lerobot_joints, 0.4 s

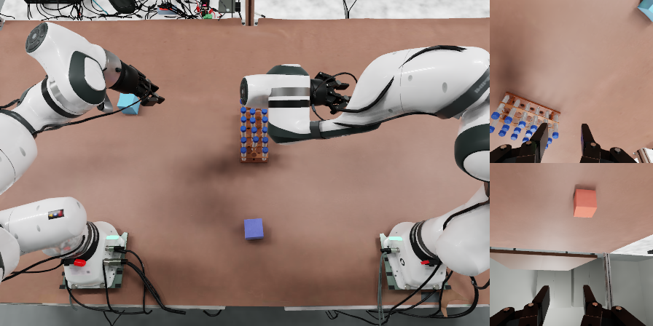R joints 36 21 22 -107 -51 72 -36, 415 -284 285, 26 -88 -40, 96 29 -1, 42. L joints 15 -31 -39 -150 -53 135 -107, 414 294 283, 22 -38 -90, 87 49 1, 41. Camera -91 18 1045, 35 1 -94, 0 -100 -1
{"right_j1.pos": 35.8, "right_j2.pos": 21.4, "right_j3.pos": 22.5, "right_j4.pos": -107.2, "right_j5.pos": -51.2, "right_j6.pos": 72.4, "right_j7.pos": -35.7, "right_grip.pos": 47, "left_j1.pos": 14.5, "left_j2.pos": -31.0, "left_j3.pos": -38.7, "left_j4.pos": -150.4, "left_j5.pos": -53.4, "left_j6.pos": 135.2, "left_j7.pos": -106.5, "left_grip.pos": 46}

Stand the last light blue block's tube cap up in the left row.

{"right_j1.pos": 35.8, "right_j2.pos": 21.4, "right_j3.pos": 22.5, "right_j4.pos": -107.2, "right_j5.pos": -51.2, "right_j6.pos": 72.4, "right_j7.pos": -35.7, "right_grip.pos": 47, "left_j1.pos": 14.5, "left_j2.pos": -30.4, "left_j3.pos": -38.3, "left_j4.pos": -149.4, "left_j5.pos": -52.9, "left_j6.pos": 134.2, "left_j7.pos": -106.9, "left_grip.pos": 47}
